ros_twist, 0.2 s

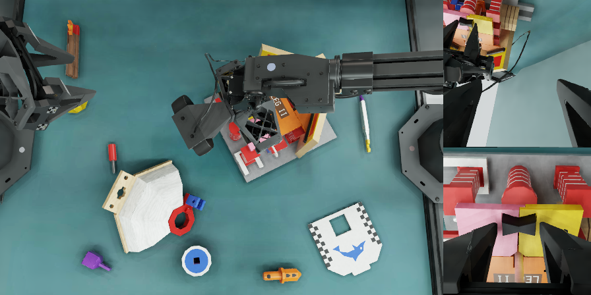R 40 -48 100, 1 -1 -100, 88 47 0, 36. L 47 206 280, 23 -58 -78, 83 54 -15, 62. Camera -158 14 784, 21 -3 -98, 0 -100 3

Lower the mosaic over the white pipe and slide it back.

right_twist: {linear: {x: 0.004, y: 0.001, z: 0.011}, angular: {x: 0.01, y: 0.00, z: -0.01}}
right_gripper: {position: 0.042}
left_twist: {linear: {x: 0.000, y: 0.000, z: 0.000}, angular: {x: 0.00, y: 0.00, z: 0.00}}
left_gripper: {position: 0.061}
